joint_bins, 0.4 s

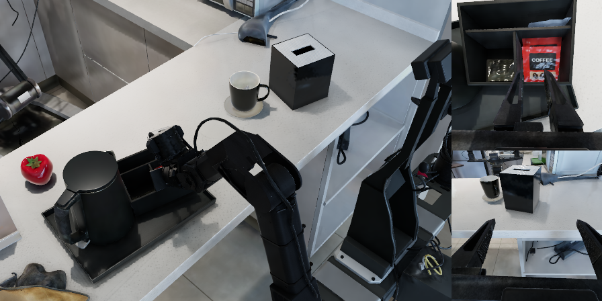R joints 0 4 -3 -2 0 2, 127 -327 176, 100 2 -5, 1 -100 -5, 101. L joints -3 108 -55 -11 -13 11, 434 275 110, 68 -25 -69, -34 -94 1, 25. Camera -207 745 972, 49 -51 -71, -72 -70 0

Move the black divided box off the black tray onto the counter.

128 128 128 128 128 128 255 136 128 130 131 125 134 60
